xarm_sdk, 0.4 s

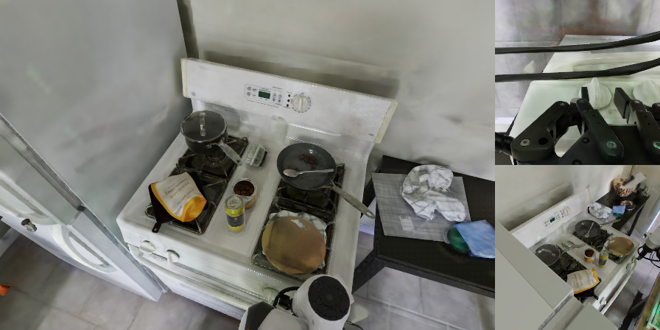R 327 -107 -9, 12 -1 -99, 6 100 0, 38. Camera 152 -8 816, 59 18 -79, 29 -96 0
arm.set_servo_cartesian([327.4, -107.4, -9.5, -179.9, 6.7, 176.6])
arm.set_gripper_position(369)

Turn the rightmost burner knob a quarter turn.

arm.set_servo_cartesian([328.3, -106.7, -23.8, -180.1, 6.7, 176.6])
arm.set_gripper_position(372)
